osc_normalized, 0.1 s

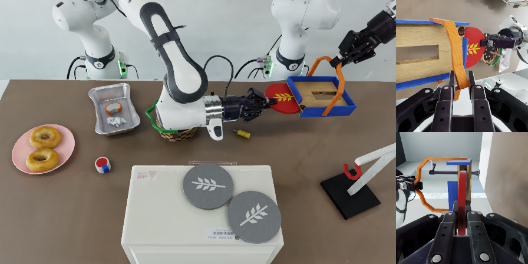R 437 218 195, -21 98 -4, 2 -4 -100, 11. L 396 382 316, 8 -60 -80, 19 -78 60, 21. Camera 1059 -40 887, -59 4 -80, 2 100 3

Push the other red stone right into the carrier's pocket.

[0.000, 0.000, 0.000, -0.004, 0.003, 0.004, 1.00, 0.002, -0.004, 0.008, -0.003, -0.004, -0.001, 0.99]
